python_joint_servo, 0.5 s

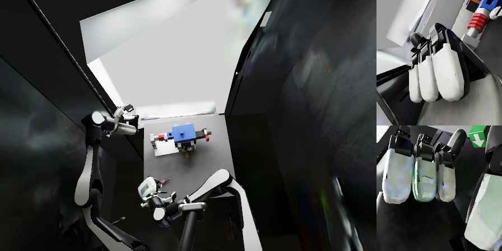R joints -19 -124 58 -83 -80 13, 246 197 45, -21 37 -91, -87 -50 0, 30, tips 47 96 70, 52 44 76, 23 78 2, 36 76 -13, 48 75 -28. L joints -16 -72 115 156 -91 72, 607 283 248, 84 8 -54, -41 -57 -71, 52, tips 29 -115 67, 35 -41 73, 9 -85 -1, 27 -83 -16, 40 -82 -29. Camera 74 8 1189, 43 0 -90, -4 -100 -2
right.servo_j([-0.328, -2.168, 1.013, -1.441, -1.392, 0.232])
right.gripper.move(0.030)
right.move_thumb(0.047, 0.096, 0.070)
right.move_index(0.052, 0.044, 0.076)
right.move_middle(0.023, 0.078, 0.002)
right.move_ring(0.036, 0.076, -0.013)
right.move_little(0.048, 0.075, -0.028)
left.servo_j([-0.274, -1.256, 2.011, 2.726, -1.595, 1.252])
left.gripper.move(0.052)
left.move_thumb(0.029, -0.115, 0.067)
left.move_index(0.035, -0.041, 0.073)
left.move_middle(0.009, -0.085, -0.001)
left.move_ring(0.027, -0.083, -0.016)
left.move_little(0.040, -0.082, -0.029)

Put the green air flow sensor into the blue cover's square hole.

right.servo_j([-0.345, -2.185, 1.034, -1.457, -1.384, 0.238])
right.gripper.move(0.031)
right.move_index(0.052, 0.045, 0.076)
left.gripper.move(0.058)
left.move_thumb(0.029, -0.114, 0.067)
left.move_index(0.035, -0.042, 0.073)
